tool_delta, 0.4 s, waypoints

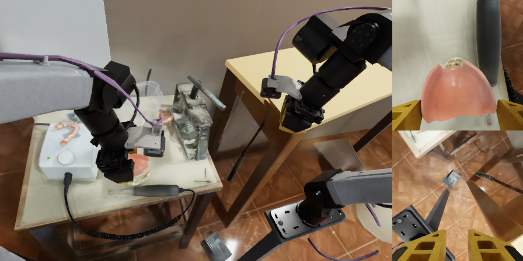R 262 358 370, -20 98 6, 26 0 96, 15. L -76 474 300, 33 94 1, 7 -2 -100, 60. Camera 549, 12 74 66, 99 -16 0

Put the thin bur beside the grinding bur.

R504496490500504502499 L500500500500501501496
